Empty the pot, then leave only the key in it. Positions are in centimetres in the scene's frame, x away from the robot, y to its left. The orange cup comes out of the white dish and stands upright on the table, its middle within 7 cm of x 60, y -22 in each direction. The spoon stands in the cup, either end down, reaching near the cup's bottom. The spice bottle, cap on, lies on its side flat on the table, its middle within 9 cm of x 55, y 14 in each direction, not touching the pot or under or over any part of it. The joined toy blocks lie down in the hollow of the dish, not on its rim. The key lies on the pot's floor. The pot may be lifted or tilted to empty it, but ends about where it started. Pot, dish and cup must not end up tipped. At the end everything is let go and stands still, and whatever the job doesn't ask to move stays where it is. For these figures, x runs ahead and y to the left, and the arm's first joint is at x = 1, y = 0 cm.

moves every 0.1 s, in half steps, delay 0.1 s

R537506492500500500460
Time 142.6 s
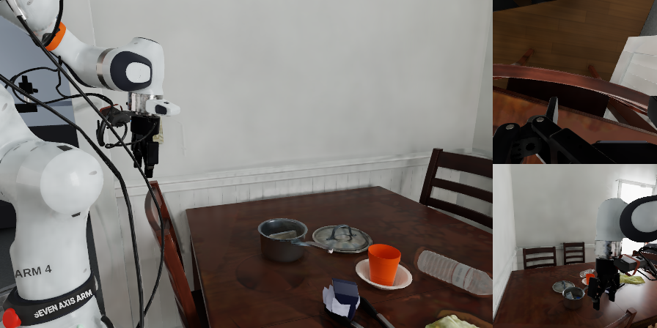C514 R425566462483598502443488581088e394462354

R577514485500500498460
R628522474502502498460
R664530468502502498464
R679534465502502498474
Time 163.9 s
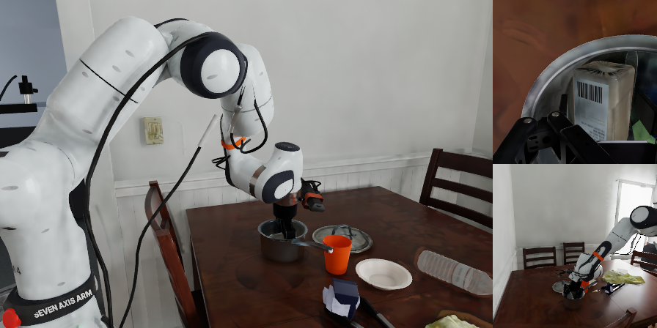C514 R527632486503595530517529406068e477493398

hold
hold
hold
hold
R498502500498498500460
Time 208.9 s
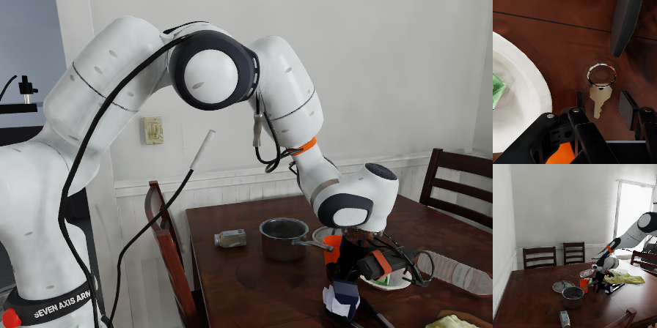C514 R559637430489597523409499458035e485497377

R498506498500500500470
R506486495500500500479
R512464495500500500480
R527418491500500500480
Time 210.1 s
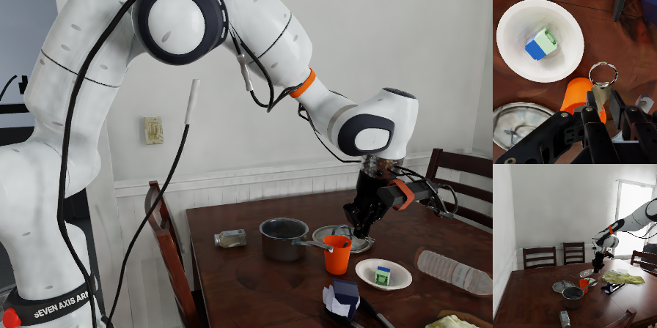C514 R567598433491598520409500458020e473482378

R381506642494500501490
R381518638
R386518632495502494490
R392514627495502492490
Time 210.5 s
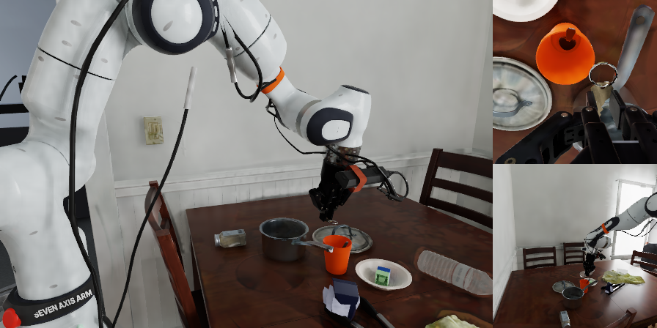C514 R552597452488598517410497457020e468478385

R394512625495504490490
R398516624497504490490
R401524622497502490490
R432540589499502492490
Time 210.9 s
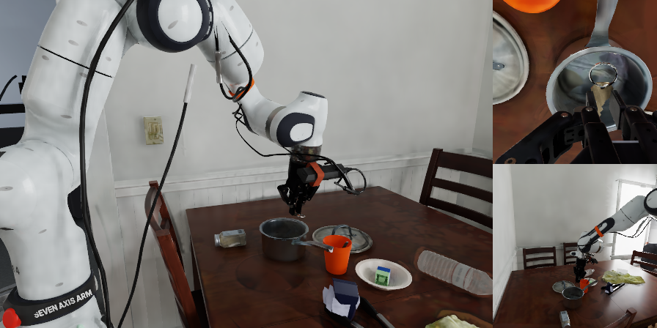C514 R531602475489598514410496457020e463477393

R463556558499502494490
R497546528501504494490
R517534512502504496490
R523518510502504496490
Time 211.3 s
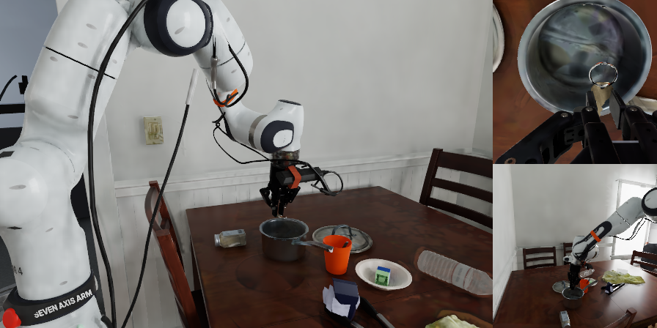C514 R521607483491599512410497457020e462478398

R523508512
R522502516504502496490
R520500518504502496490
R518502516
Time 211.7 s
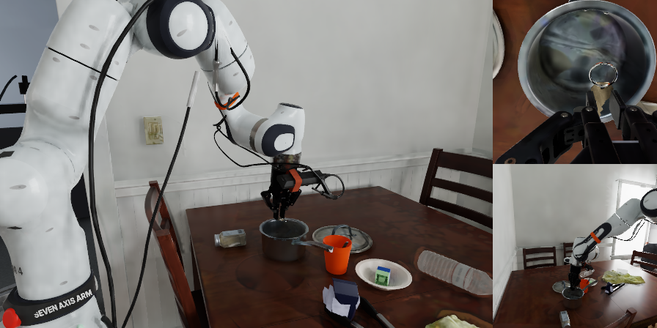C514 R522609482491599513409497458020e463479398

R511502513
R507504509
R505502506
hold
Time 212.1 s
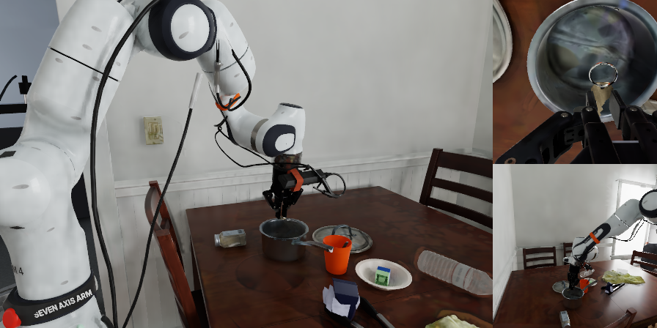C514 R524609484493599514409499458020e464479399

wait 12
R498500496
R498500498
R500524498
R504548500
R506572501
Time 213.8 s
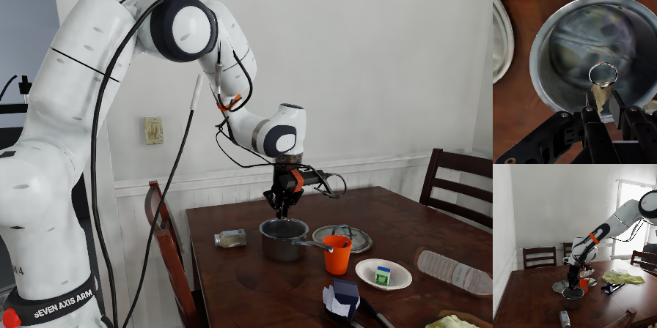C514 R524610484492599514409499459020e465480400

R508590503
R509596507
R509596511
R511578513
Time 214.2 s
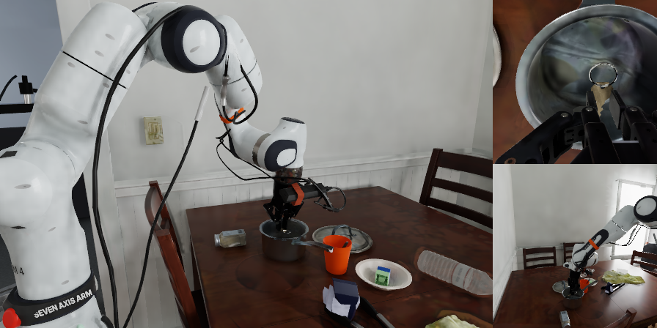C514 R524621483492599513409498458020e468485401

R513564515
R513550515
R513544515
R507538509
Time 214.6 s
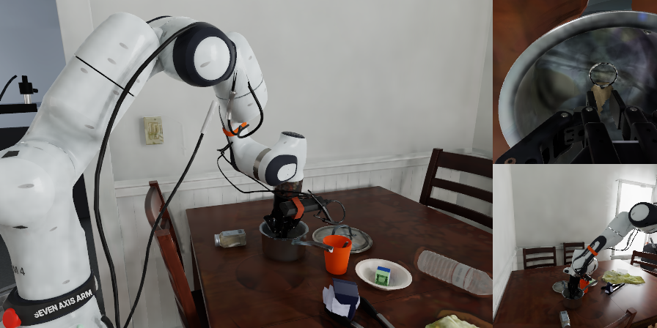C514 R524629483491599513409497458020e472490404

R500534504
R500526504
R502518504
R502512504
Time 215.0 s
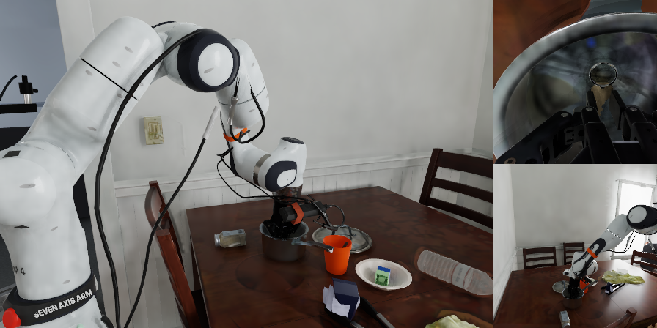C514 R523633483491599513409497458020e473492404

R504510504
R502508502500500496514
R502506502500500498512
R500504500500500498512
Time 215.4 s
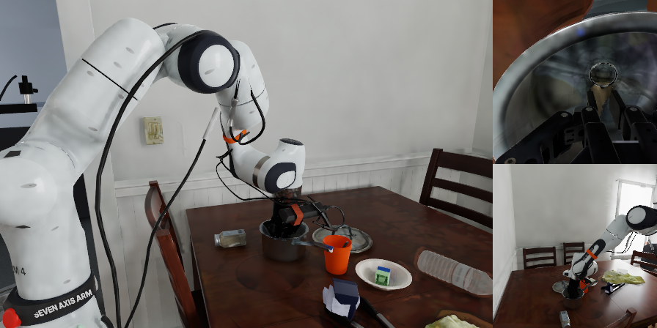C514 R524634484492599513409499458020e473493405

R500500500500500500505
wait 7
R498476496
R495452492
R493422493
